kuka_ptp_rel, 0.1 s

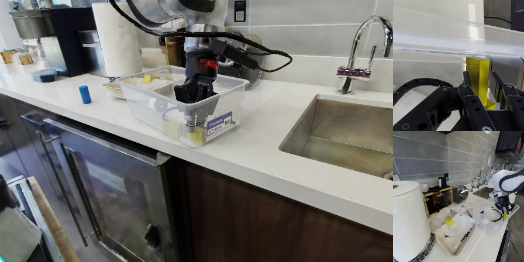R joints -11 6 4 -132 -14 116 -94, 405 -98 34, -39 -16 -90, -91 -6 41, 30. Camera 79 -456 273, 60 65 -46, 71 -70 -6

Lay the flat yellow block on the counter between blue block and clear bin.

PTP_REL {A1 0.08, A2 -0.03, A3 -0.09, A4 -0.05, A5 0.00, A6 0.03, A7 -0.02}
GRIP(30.6)
